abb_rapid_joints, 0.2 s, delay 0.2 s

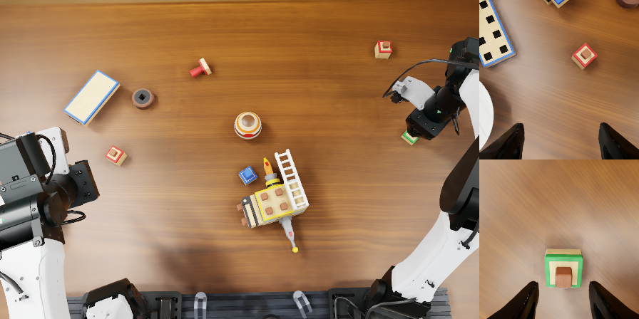R joints -20 120 91 -60 -1 -65, 379 -376 53, 2 3 -100, 71 -71 -1, 37. L joints 21 57 55 -57 1 2, 232 327 194, 48 13 -87, 28 -96 1, 51. Camera 33 30 903, 31 0 -95, -2 -100 0
T_ROB_R: MoveAbsJ [-19.8,120.4,91.3,-59.9,-0.8,-65.2], vmax, fine, tool0;
T_ROB_R: g_MoveTo 36.9;
T_ROB_L: MoveAbsJ [20.6,57.5,54.8,-57.4,1.2,2.4], vmax, fine, tool0;
T_ROB_L: g_MoveTo 51.5;

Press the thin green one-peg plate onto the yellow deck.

T_ROB_R: MoveAbsJ [-18.9,121.7,88.6,-56.3,-1.6,-65.1], vmax, fine, tool0;
T_ROB_R: g_MoveTo 36.1;
T_ROB_L: g_MoveTo 52.3;
